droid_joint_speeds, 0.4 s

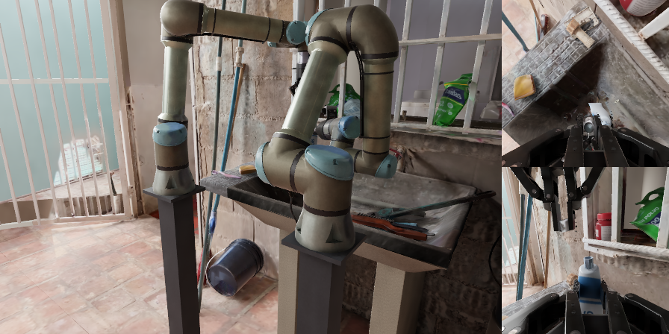R joints 84 -58 139 -240 -35 166, 496 4 175, 62 76 -21, 76 -64 -5, 30. L joints 50 -83 90 -97 -90 93, 495 54 270, 0 0 -100, 73 -68 0, 17. Camera -718 -634 415, 75 60 -28, 62 -78 0

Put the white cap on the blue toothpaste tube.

[0.00, 0.00, 0.00, 0.00, 0.00, 0.00, 1.00, -0.08, 0.11, -0.09, -0.01, 0.00, -0.01, 1.00]
